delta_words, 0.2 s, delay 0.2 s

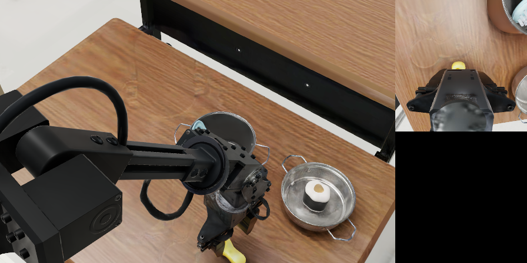R 40 566 271, -1 100 2, 76 0 65, 39. Camera 610, 0 79 61, 100 0 0

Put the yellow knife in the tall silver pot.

R left 2 near 3 tipaway 0 close 1
